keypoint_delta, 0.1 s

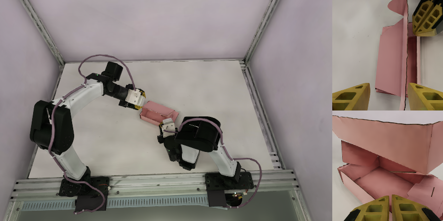R -7 839 449, -29 15 94, 95 -1 30, 0. L -105 739 507, 72 69 8, -31 42 -85, 36. Camera 900, 1 85 53, 100 -1 0

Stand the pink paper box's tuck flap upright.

R500500500 L507523500494500487496510480
